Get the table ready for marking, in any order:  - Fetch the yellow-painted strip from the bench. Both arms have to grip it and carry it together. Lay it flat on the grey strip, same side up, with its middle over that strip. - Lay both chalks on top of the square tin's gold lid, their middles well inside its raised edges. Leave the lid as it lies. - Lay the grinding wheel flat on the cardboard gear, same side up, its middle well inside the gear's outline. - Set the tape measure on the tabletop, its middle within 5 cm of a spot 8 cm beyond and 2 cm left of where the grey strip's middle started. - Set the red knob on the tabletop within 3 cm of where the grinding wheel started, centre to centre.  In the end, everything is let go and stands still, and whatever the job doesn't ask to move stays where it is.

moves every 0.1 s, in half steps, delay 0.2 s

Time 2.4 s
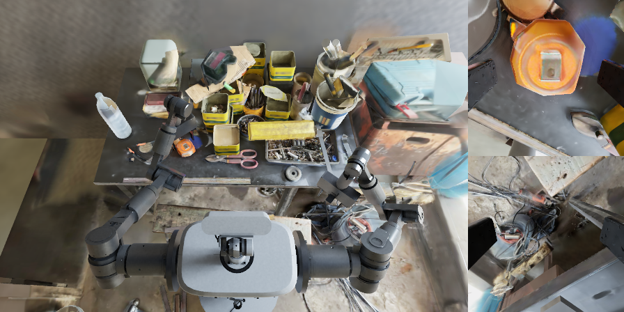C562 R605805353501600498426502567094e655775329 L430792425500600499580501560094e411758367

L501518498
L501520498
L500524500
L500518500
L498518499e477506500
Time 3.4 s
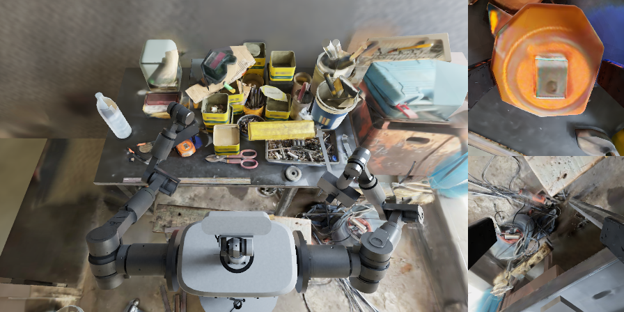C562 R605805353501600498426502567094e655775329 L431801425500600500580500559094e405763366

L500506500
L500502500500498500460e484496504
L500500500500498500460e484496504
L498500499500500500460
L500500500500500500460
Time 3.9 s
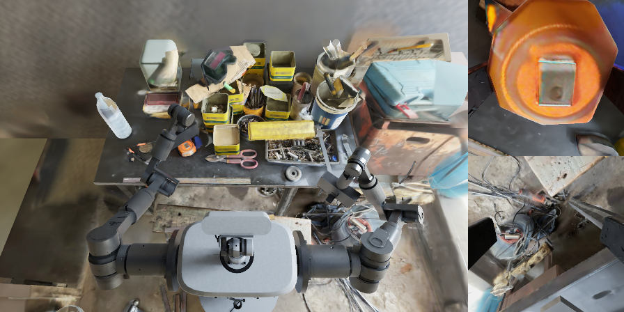C562 R605805353501600498426502567094e655775329 L431803425500600500580501560086e404764366

L500500500500500500460
L499484496
L497468495500504500490
L493466488500510500490
L491466481500516500490
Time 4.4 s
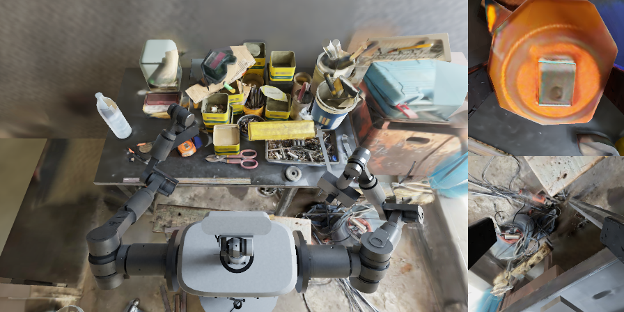C562 R605805353501600498426502567094e655775329 L431801424499600500580501559086e403763366

L493482488500510500490
L497494497e489496503
hold
hold
hold
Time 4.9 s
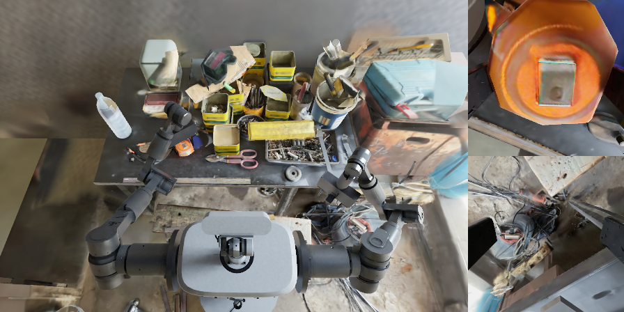C562 R605805353501600498426502567094e655775329 L430797422499600499584501554086e401762367

hold
L502498494501510498490e492502498
L501496473501534498490e476512496
L498494446502560499490e457520490
L494498422502578501490e446526485
L491502411499586502490e445526483
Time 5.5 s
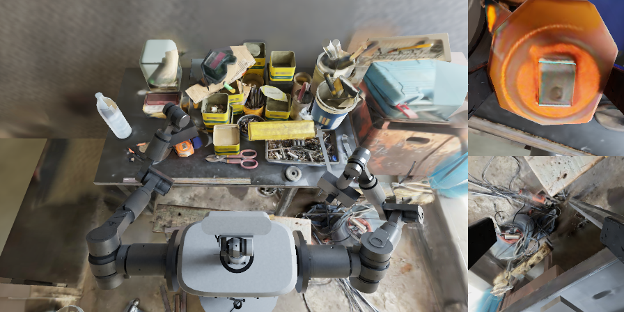C562 R605805353501600498426502567094e655775329 L430795418501600501593499538086e398763366

L488506416497576503490e452520485
L488506443499548504490e468514489
L494504478499518502490e487506494
L497500495
hold
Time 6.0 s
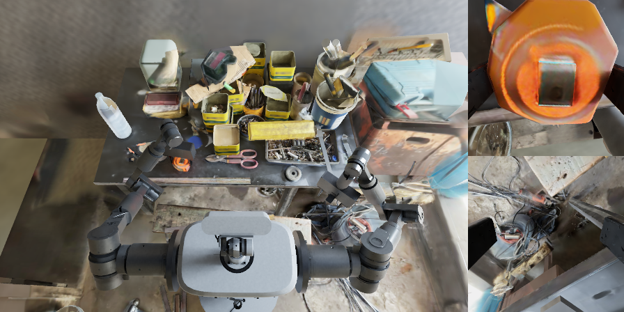C562 R605805353501600498426502567094e655775329 L429796400500600500598500479086e387768363

hold
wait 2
L500512500
L500524500
L498518499
L500518500
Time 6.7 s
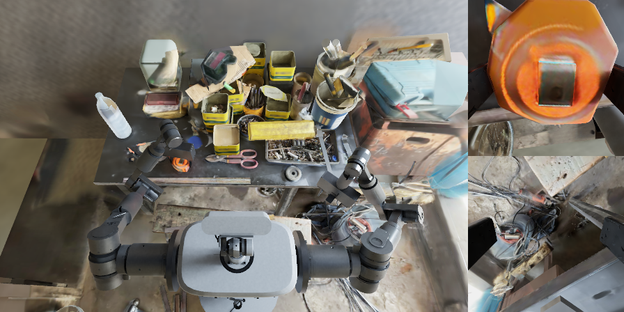C562 R605805353501600498426502567094e655775329 L428797400500600500598500478086e386768362

L500524500e478502496
L500516500e478498498
L498510499
L500512500
L500508500500500500514
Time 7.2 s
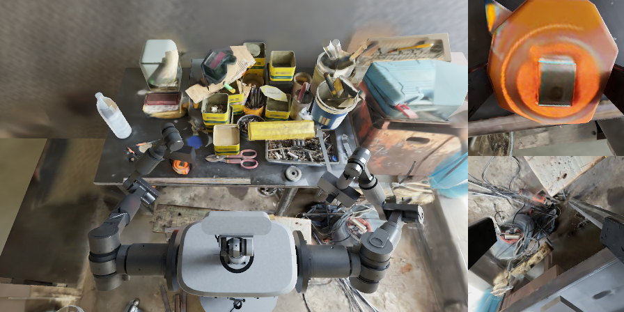C562 R605805353501600498426502567094e655775329 L428802400499600499598501478086e383770361

L500502500500500500509
L500500500500500500507
hold
hold
hold
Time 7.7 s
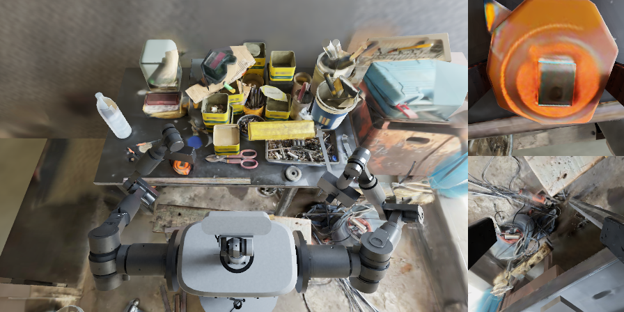C562 R605805353501600498426502567094e655775329 L428803399499600499598500478096e383770361

L500480500
L500460500
L504452499501508496500
L511452497503516495500
L516464496505524491500e480474513
L518474495505530489500e471478507
L514480493505532489500
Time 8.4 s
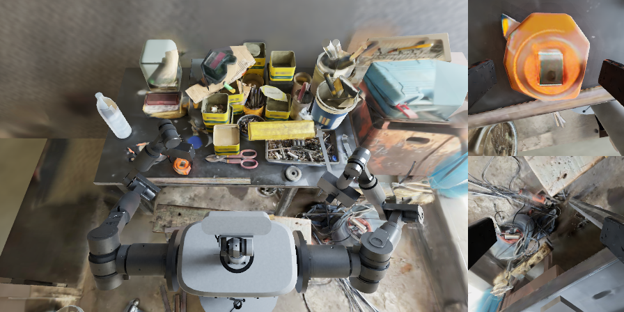C562 R605805353501600498426502567094e655775329 L429794399502600501595498470096e383766363

L519482493505532489500
L519482493503530488500
L516482494503530488500
L514486495505524491500
L511488497504518493500
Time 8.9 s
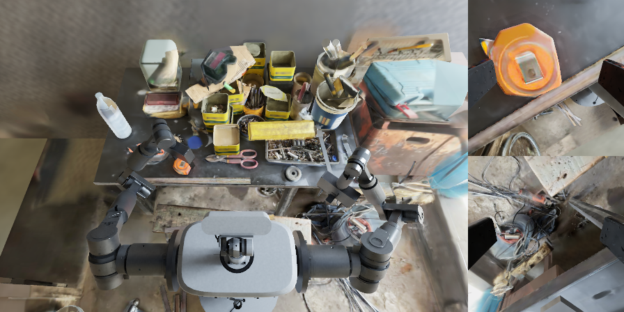C562 R605805353501600498426502567094e655775329 L434789397513599502582490444096e379763364

L505494497501508496500
hold
hold
hold
R497500505502504501500e497502503
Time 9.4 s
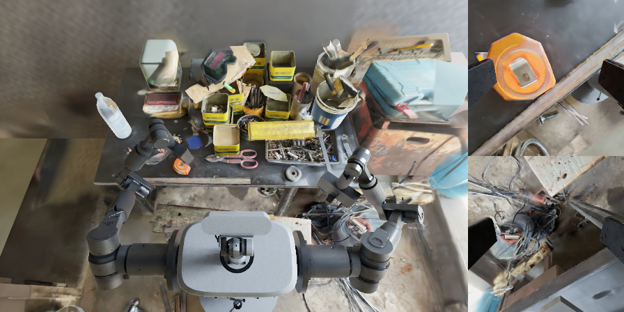C562 R605805353501600498426502567094e655775329 L436787397518598502575488435096e377763364

R488498520506512500500e485506508
R479494538510524501500e470512519
R467490553515538504500e456516525
R458486565519548505500e442520530
R451480574523558508500e427524534
R444474576521566514500e416526533
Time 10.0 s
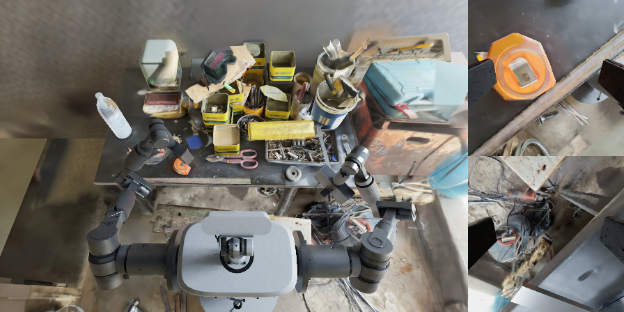C562 R599803362500600507443494582094e648777333 L436787397518598502575488435096e377763364

R441472573520572518500e408524533
R441470567517578521500e401522529
R443468559514582526500e396520526
R443470551509582529500e395518521
R446474539504582530500e394514515
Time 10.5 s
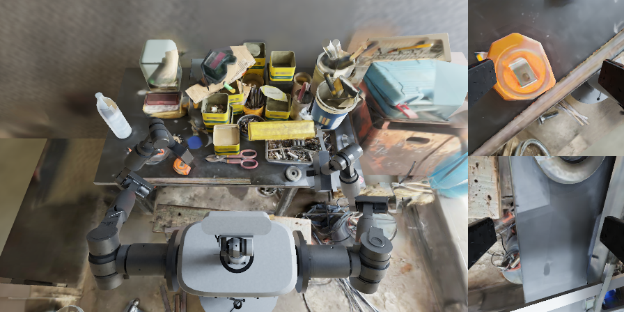C562 R586796381497596527509474596094e625783341 L436787397518598502575488435096e377763364

R451478528500578531500e398510510
R456484517498574531500e403508505
R461488508495566528500e413504501
R465492501492558523500e423500500
R471496498491548518500e438498498
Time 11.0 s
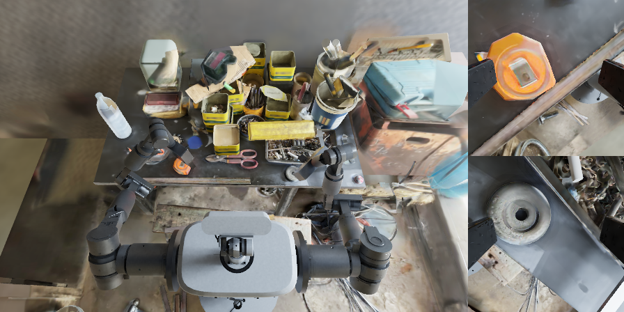C562 R574790390492594533577485562094e600786344 L436787397518598502575488435096e377763364

R478498498494534515500e455498498
R486498498495518509500e474500497
R494500498497506503500e490500499
hold
hold
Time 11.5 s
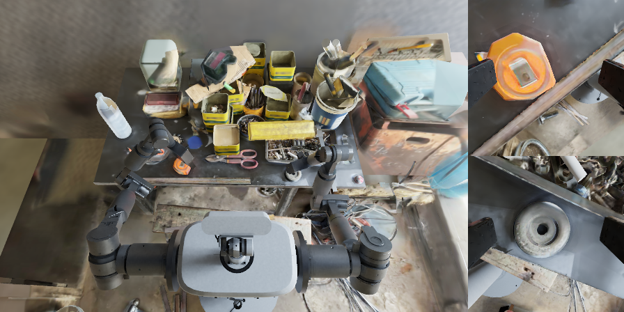C562 R568789389490595530594499535094e587786344 L436787397518598502575488435096e377763364

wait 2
R498512499
R498524499
R499518498
R498518499
R496524501
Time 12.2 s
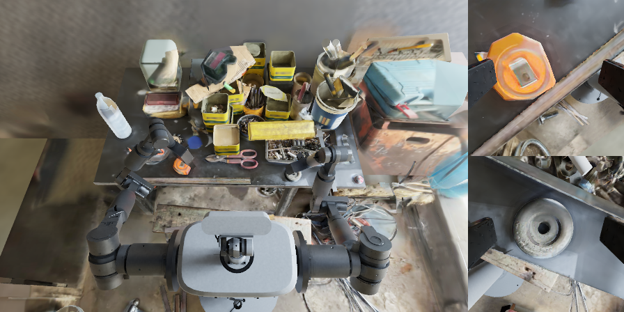C562 R568792389489595529594500534094e587788342 L436787397518598502575488435096e377763364

R496518499
R496518499
R496524501
R498518499e514512487
R498518499e515510490
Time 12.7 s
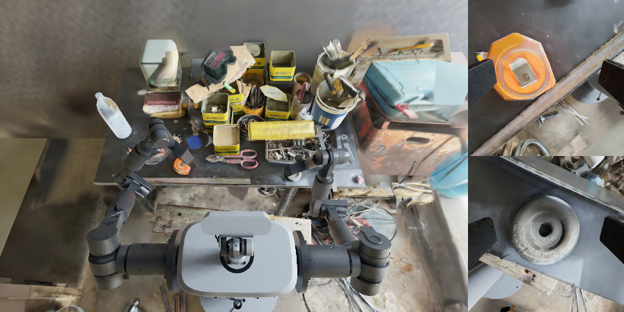C562 R567797389489595529594500534094e587791338 L436787397518598502575488435096e377763364

R500522500
R498518499
R498516499
R500518500
R500518500
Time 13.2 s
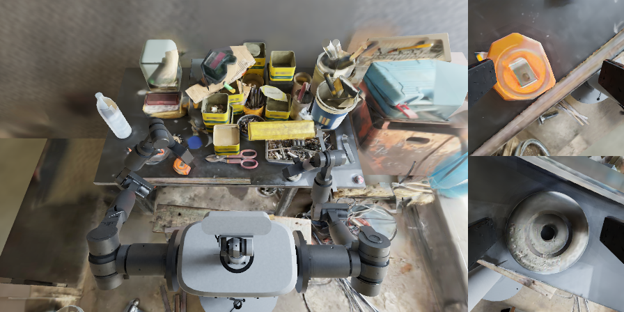C562 R566801389489595529594500534094e588794335 L436787397518598502575488435096e377763364

R500514500
R500512500
R500512500
R501508498e514504495
R501504498e515502500
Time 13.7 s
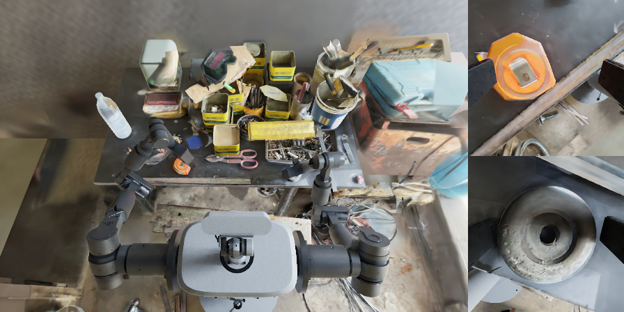C562 R566805389489595529594500534094e589796332 L436787397518598502575488435096e377763364

R502502501
R500502500500500500460
R500500500500500500460
R500500500500500500460
R500500500500500500460
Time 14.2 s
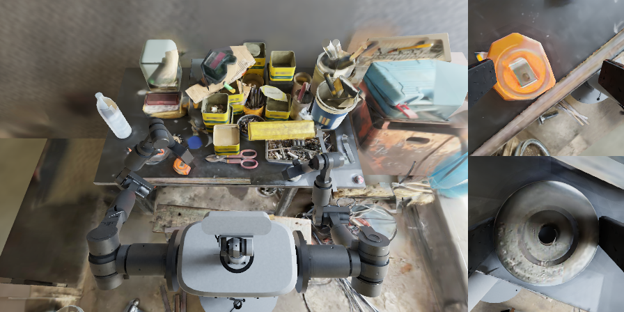C562 R566806389490595529594500534084e591797331 L436787397518598502575488435096e377763364

R500500500500500500460
R500490500
R500482500
R498474501
R496472501
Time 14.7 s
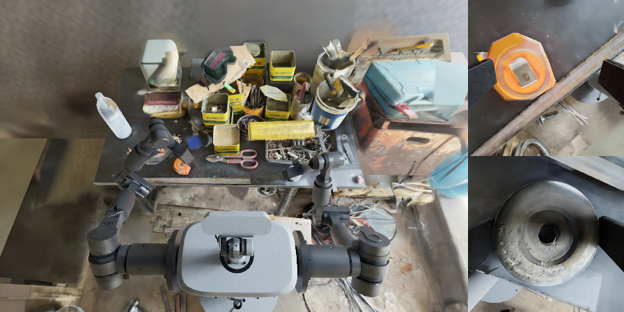C562 R566805389490595529594500534084e591796333 L436787397518598502575488435096e377763364

R496482501
R498494501
hold
hold
R453502498500494500490e469498498
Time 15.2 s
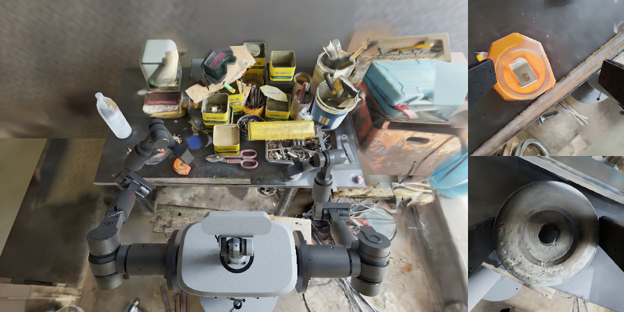C562 R566801389490595529594500534084e586793335 L436787397518598502575488435096e377763364

R350500486500480500490e402492494
R276494469500470500490e354480488
R310486465502474501490e378478486
R412490480502488501490e444488491
R482498497
hold
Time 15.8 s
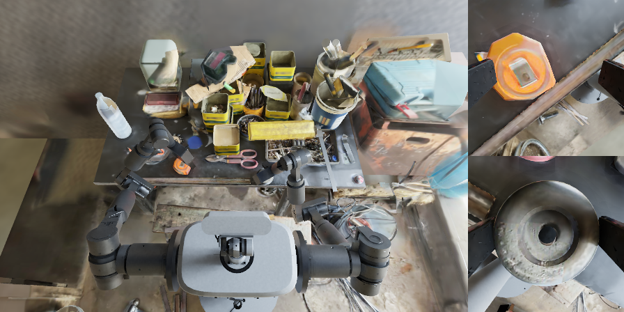C562 R529800383485595527587500550084e567791333 L436787397518598502575488435096e377763364

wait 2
R500510500
R500520500
R500526500
R500526500e522512494
R501518498e525508500
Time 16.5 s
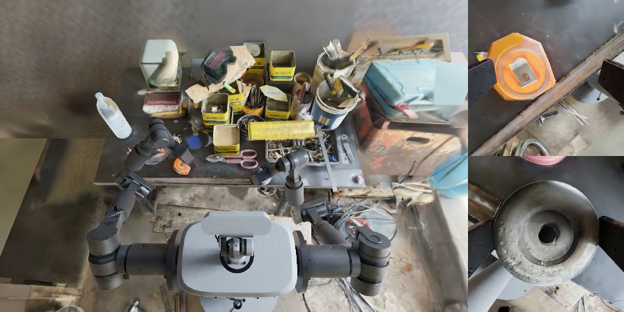C562 R528802384484595527587500550084e567792332 L436787397518598502575488435096e377763364

R502512501
R500506500500500500514
R500502500500500500511
R500500500500500500508
hold
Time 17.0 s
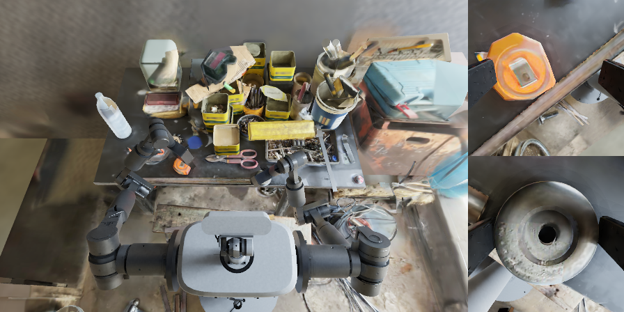C562 R528805384485595527587500549092e570793331 L436787397518598502575488435096e377763364

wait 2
R502480501
R504460501
R529446506500500500492
R555440511500498500492e537464556
R569438514500500500489e550462559
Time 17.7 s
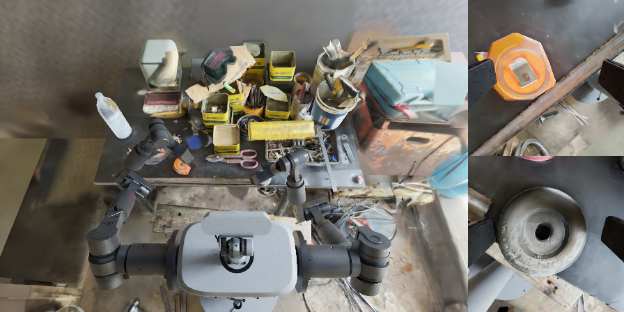C562 R531799384485595527587500549092e571790336 L436787397518598502575488435096e377763364

R576438516500500500491
R577438515500500500488
R575440514502500501491
R563450513502500501492
R551460512500500500494
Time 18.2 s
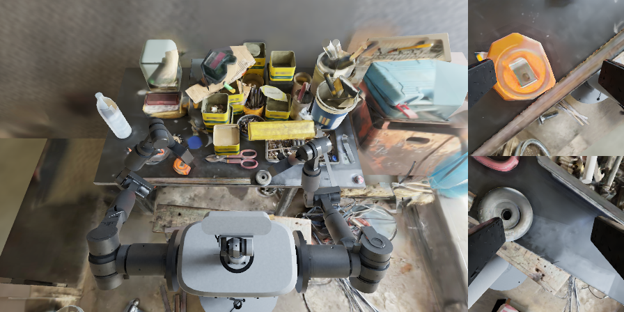C562 R550783388485595527587500549075e581780349 L436787397518598502575488435096e377763364

R526478505
R508492502
hold
hold
hold
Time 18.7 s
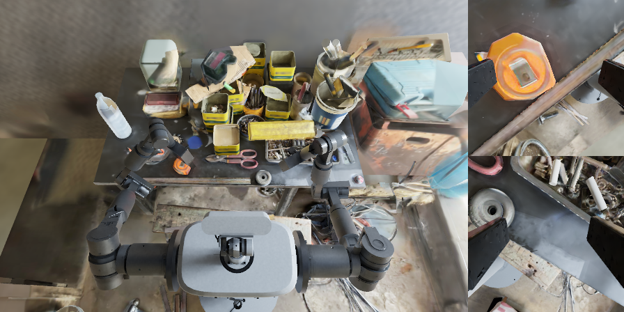C562 R556778389485595528587500549070e588775354 L436787397518598502575488435096e377763364

R512504503499502498500e512502501
R547514511497504495500e543502501
R592526519494506492500e587504499
R635534522489510489500e626500495
R669536517485516488500e653494485
R694536503482518489500e670488469
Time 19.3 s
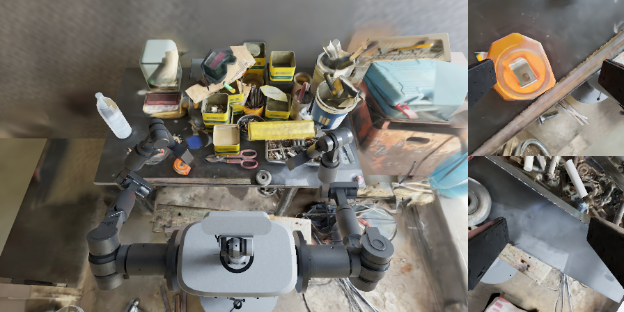C562 R569782391490597524588498547070e600775353 L436787397518598502575488435096e377763364

R709530486480520490500e679480451
R711522470481524493500e675470435
R700510457482526497500e662466423
R680502447485524500500e640462420
R649496445489522501500e614464423
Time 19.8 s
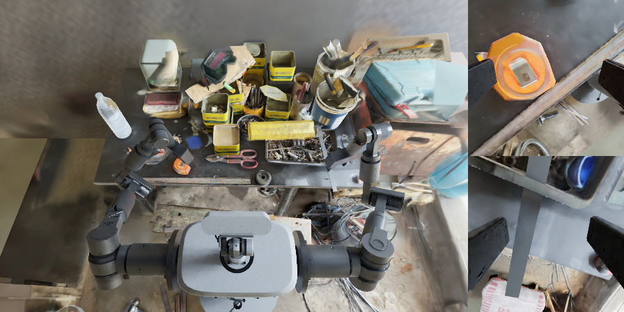C562 R619790389500600508595497532070e641771343 L436787397518598502575488435096e377763364

R612494454492518500500e583470438
R566494470496512501500e548480461
R526496488e519492484
R505500497
hold
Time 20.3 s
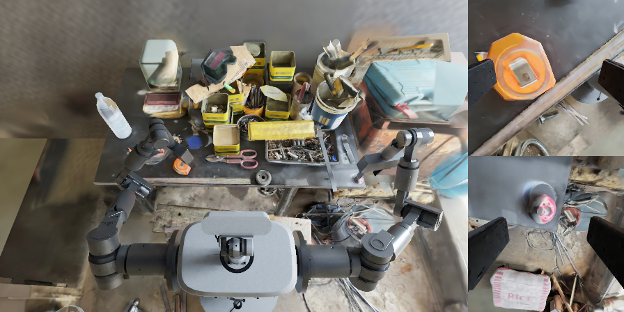C562 R649789378500600500599500517070e665764328 L436787397518598502575488435096e378763364

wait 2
L522504502501506498500e512502503
L582514502502520492500e542506505
L658526499504538485500e580510509
L719530489508552477500e614510508
L758526474515562475500e634508501
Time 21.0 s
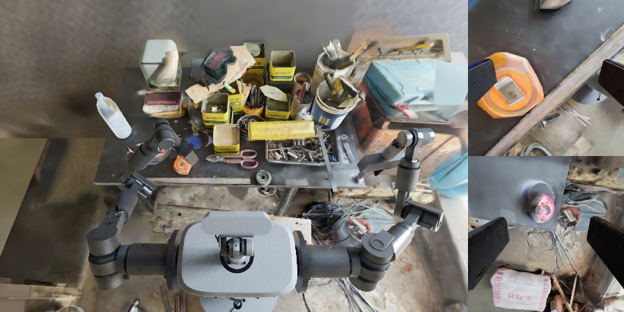C562 R649789378500600500599500516070e666764327 L448788397522598501567486427096e384763365

L770518459521564475500e644500495
L759508446524562473500e640494488
L728498439525554476500e623490481
L676492446521542483500e598486481
L607492465513526489500e561488488
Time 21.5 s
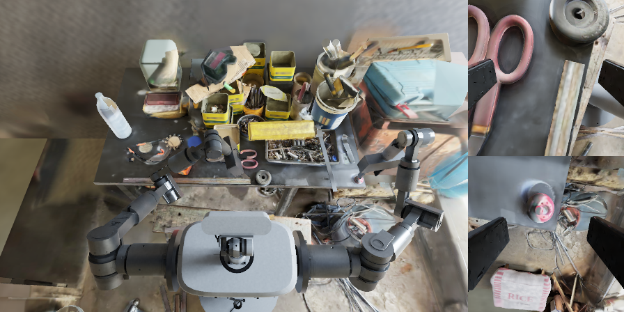C562 R649789378500600500599500516070e666764327 L512794389544590499515492401096e415763365

L542494484505510495500e522496494
L507498498
hold
hold
hold
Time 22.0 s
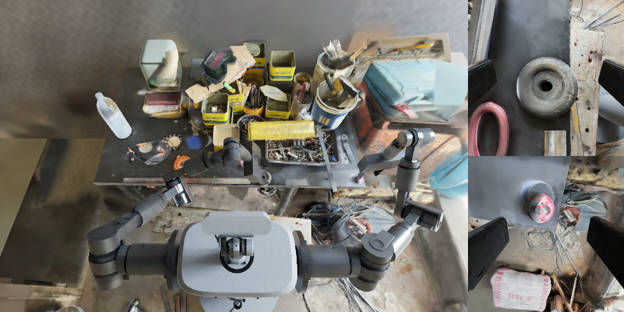C562 R649789378500600500599500516070e666764327 L532792383550587499498500400096e428762362

L498512499
L496524501
L496520501
L496520501
L496526501
L496522499
L498520499
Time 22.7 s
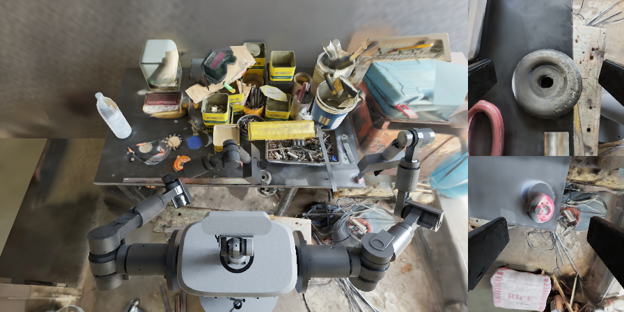C562 R649789378500600500599500516070e666764327 L531797383550587499498500400096e427764361

L500526500
L500522500e504520485
L500516500e506520485
L500516500
L500510500
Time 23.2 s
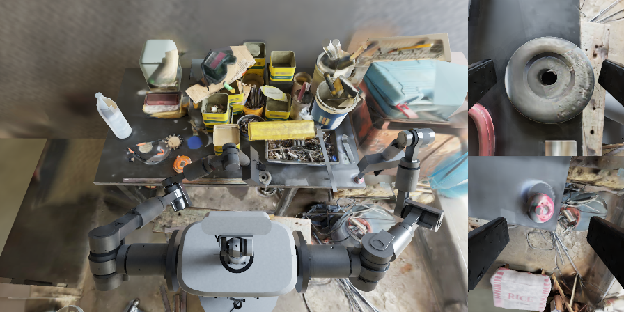C562 R649789378500600500599500516070e666764327 L530803383550587499498500400096e426768359

L500504500
L500502500500500500460
L500502500500500500460
L500500500500500500460
L500500500500500500460
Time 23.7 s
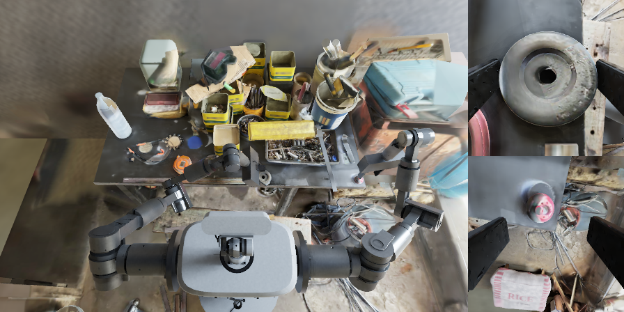C562 R649789378500600500599500516070e666764327 L530805383549587499498500400084e426770358

L500500500500500500460
L491482502500498500490
L484462504500494500490
L459444514500488500490
L436434522498484501490
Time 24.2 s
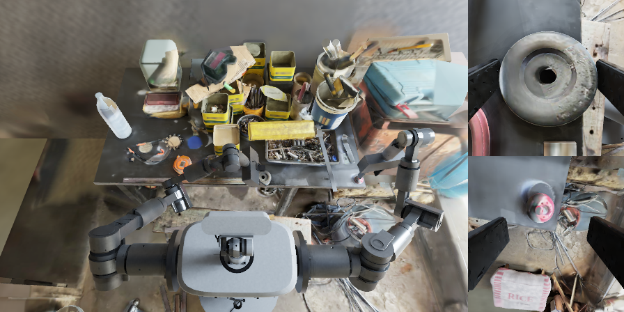C562 R649789378500600500599500516070e666764327 L529802383549587500500499400084e424769359

L427432526498482501490
L427430524500480500490
L427430524500480500490
L427430526499480502490
L427428526499480502490e454454533
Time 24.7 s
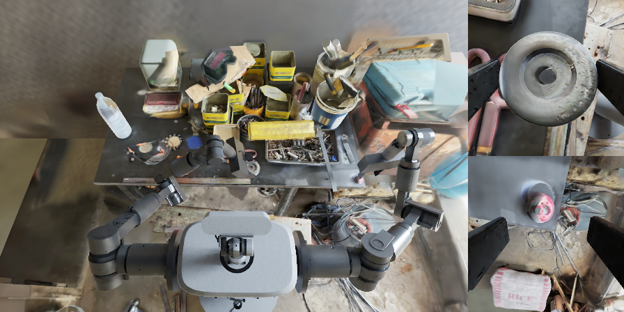C562 R649789378500600500599500516070e666764327 L513786388549587506516498401084e417764364

L427428526499480502490e449446534
L425428525499482502490
L427428524498482501490
L438440521498484499490
L452452518500486500490
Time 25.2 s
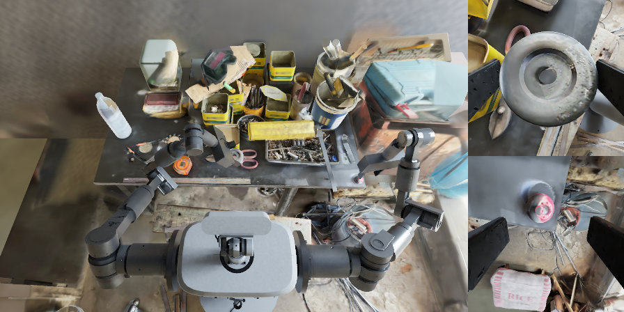C562 R649789378500600500599500516070e666764327 L494767395545588513534497406084e407754371

L475476510500492500490e479476509
L493492502e486488505
hold
hold
hold
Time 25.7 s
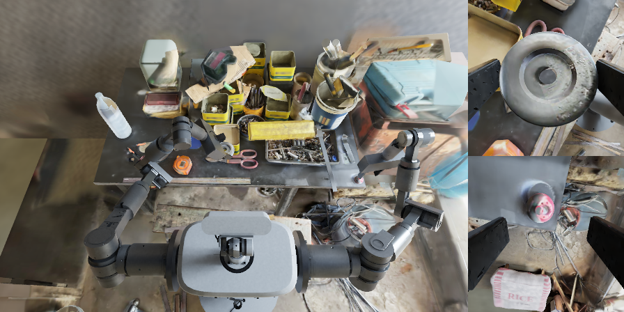C562 R649789378500600500599500516070e666764327 L485759398544588516541496409084e400749373

L476514537499490498490e478514496
L405554623498462493490e424548482
L299608707500434492490e367582456
L349580635499456496490e407556467
L303592623501452502490e402550455
L232612641506442508490e380556437
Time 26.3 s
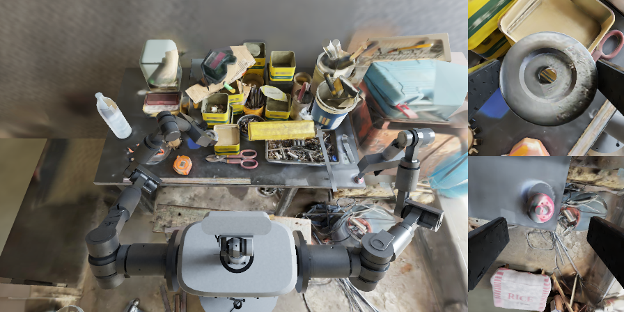C562 R649789378500600500599500516070e666764327 L461772424541587528565494424084e385757368

L306582582503460511490e419536455
L396542532502480507490e459516474
L448518517501490502490e481508487
L475508508
hold
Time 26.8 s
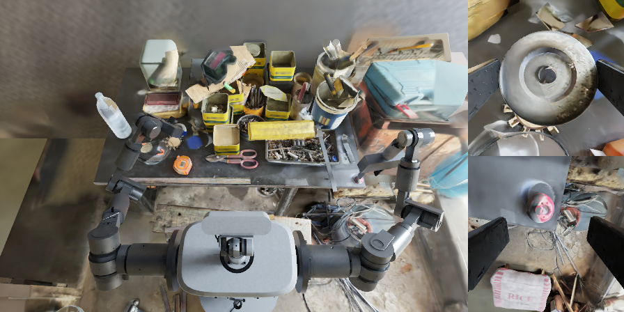C562 R649789378500600500599500516070e666764327 L419789445525587542586500449084e367766359

hold
hold
L502512501
L502524501
L500520500
L501522498
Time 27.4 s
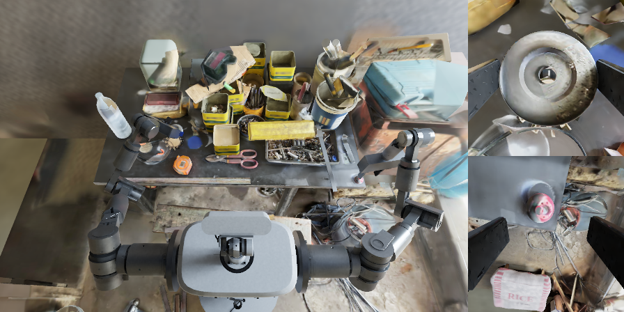C562 R649789378500600500599500516070e666764327 L417791445525587542586500450084e366767357

L500526500
L498524499
L498524499
L500526500
L500522500
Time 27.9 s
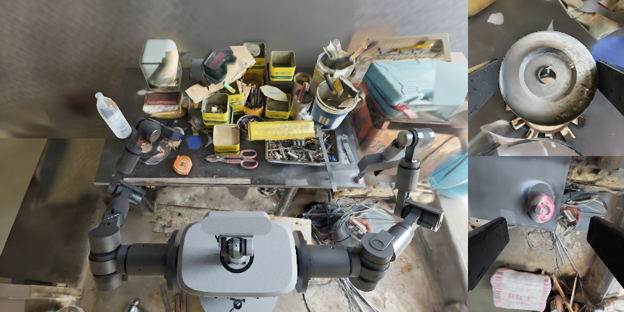C562 R649789378500600500599500516070e666764327 L417797445525587542586500450084e365771355

L494518492
L489518487
L486510482
L483504477
L490502485
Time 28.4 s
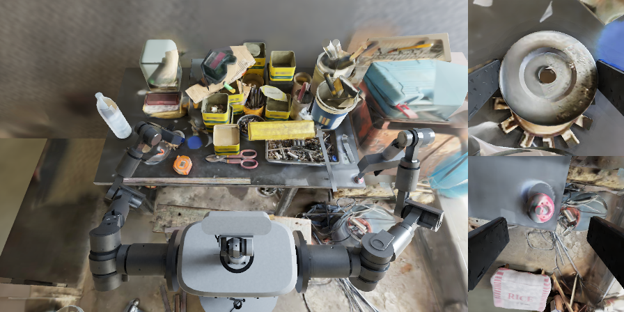C562 R649789378500600500599500516070e666764327 L417803443525587542586500449084e365774352

L492506492
L492508492
L495504495500500500514
L499502498500500500511
L500500500500500500508
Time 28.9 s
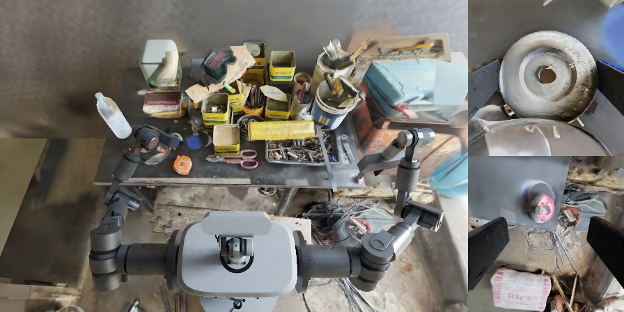C562 R649789378500600500599500516070e666764327 L414804440525587542586500449086e362776350

hold
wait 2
L499480498
L499460498
L498438477497512497488
L498426454491522494488
